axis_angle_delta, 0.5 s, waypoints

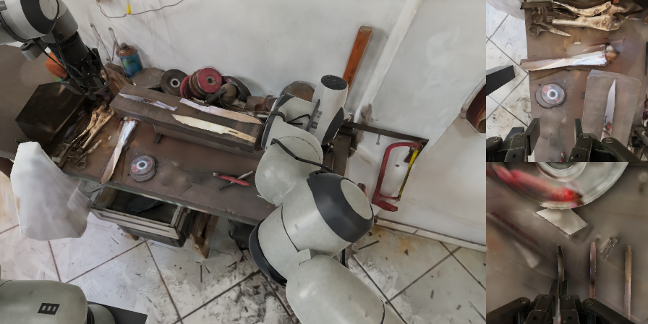R 665 -157 17, 2 -1 -100, -8 -100 1, 6. L 566 478 302, -1 -13 -99, 100 -5 0, 44. Camera 0 -55 957, 53 11 -84, 20 -98 0

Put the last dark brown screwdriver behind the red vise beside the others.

right position: -0.2 0.0 0.0; rotation: -0.53 0.82 -0.20 0.1; gripper: 3.2
left position: 0.0 0.0 0.0; gripper: 4.4
